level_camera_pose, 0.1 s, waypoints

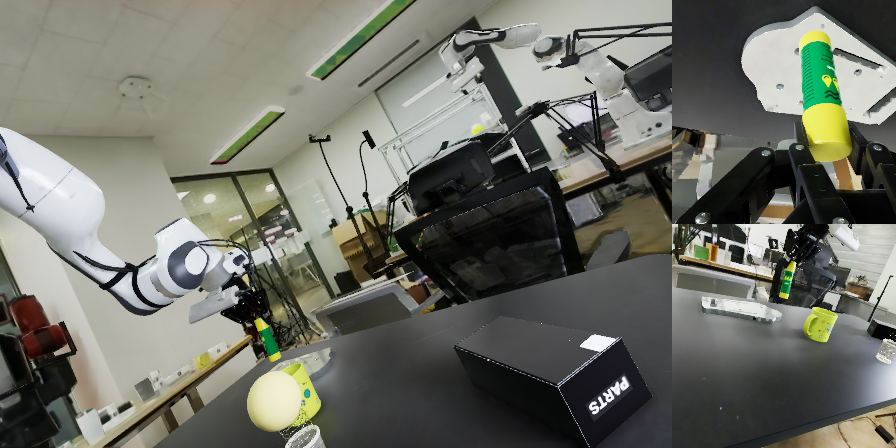R -274 108 890, 13 89 44, -95 -2 32, 31. Camera 309, 2 -4 100, 89 45 0
R432527473513589544405498532031

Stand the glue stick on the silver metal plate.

R430535496516588545406500533000
